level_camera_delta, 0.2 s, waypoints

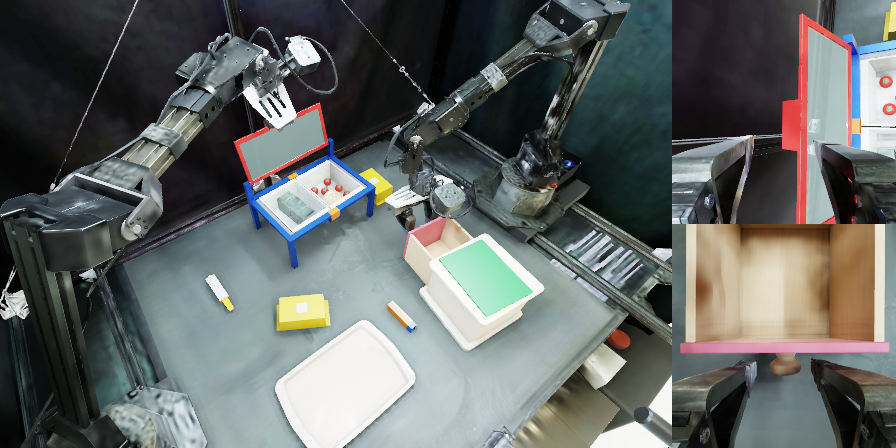R 188 628 519, 18 94 -31, -87 0 -50, 48. L -136 401 648, -1 78 62, 58 51 -64, 47. Camera 681, 0 76 65, 100 0 0

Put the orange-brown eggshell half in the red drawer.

R490473511500502501501 L505500496500502500499
